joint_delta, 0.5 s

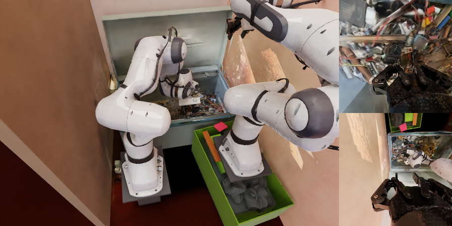R joints -3 -64 -1 -155 -1 110 -6, 308 -249 662, 34 -1 -94, 0 100 -1, 56. L joints -24 66 -10 -103 6 174 -28, 478 -125 37, 1 -16 -99, 14 98 -15, 35. Camera -468 189 1138, 64 -12 -76, -19 -98 -1

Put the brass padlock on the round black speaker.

R500500500500500500500499 L497500504499492506482499
